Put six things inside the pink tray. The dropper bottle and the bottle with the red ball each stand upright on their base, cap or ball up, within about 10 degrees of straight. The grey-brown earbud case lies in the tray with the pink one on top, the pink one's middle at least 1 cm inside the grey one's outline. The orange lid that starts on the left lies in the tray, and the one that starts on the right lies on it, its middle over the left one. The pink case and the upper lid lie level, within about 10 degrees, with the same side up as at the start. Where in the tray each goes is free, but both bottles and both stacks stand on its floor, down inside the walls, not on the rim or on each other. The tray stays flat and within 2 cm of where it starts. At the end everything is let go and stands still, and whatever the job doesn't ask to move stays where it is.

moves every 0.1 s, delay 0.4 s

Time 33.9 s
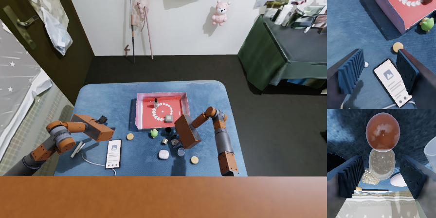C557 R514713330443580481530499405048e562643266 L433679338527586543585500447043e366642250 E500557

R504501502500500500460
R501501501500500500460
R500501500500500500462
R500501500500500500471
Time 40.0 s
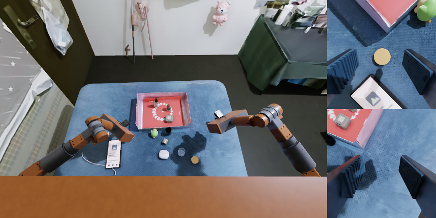C557 R567681345477587544589500546046e634639257 L453698340524592529576500436060e381645263 E500557

hold
L501511499
L503521499
L502525498
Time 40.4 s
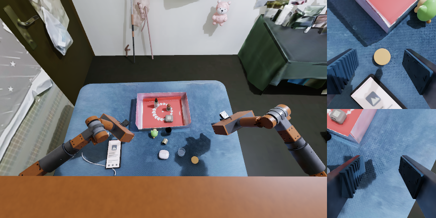C557 R570680344477587544589500546046e638638256 L453698341525592530576500435060e382646263 E500557

L500525499
L499521499
L500516499
L500511499
L500507499
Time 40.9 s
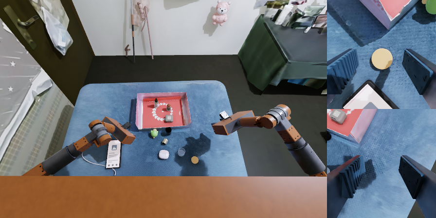C557 R570680344477587544589500546046e638638256 L453707341525592530576500435060e382646261 E500557

L500504500500500500460
L500502500500500500460
L500501499500500500460
L500500500500500500464
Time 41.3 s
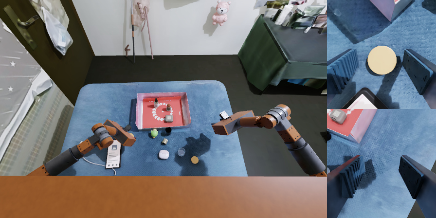C557 R570680344477587544589500546046e638638256 L453712340524592530576501436060e383647260 E500557

L500500500499500500464
L500500500500500500464
hold
hold
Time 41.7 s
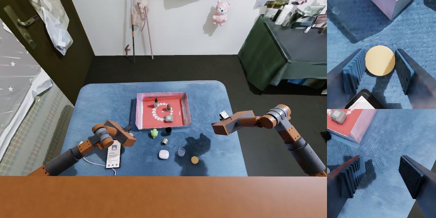C557 R570680344477587544589500546046e638638256 L453713340524592530576501435037e383647260 E500557

hold
hold
L500487500
L500475500
